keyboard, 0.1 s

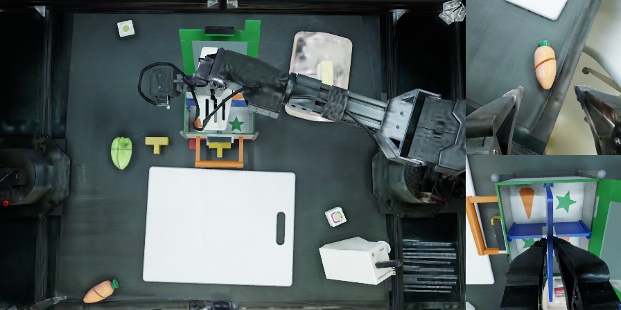R -25 710 160, -13 99 0, 1 0 100, 4. L -344 778 -297, 63 70 33, 46 1 -89, 58. Camera 856, 2 100 7, 100 -2 0

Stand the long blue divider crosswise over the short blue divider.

R> a1 f2 l1 x4
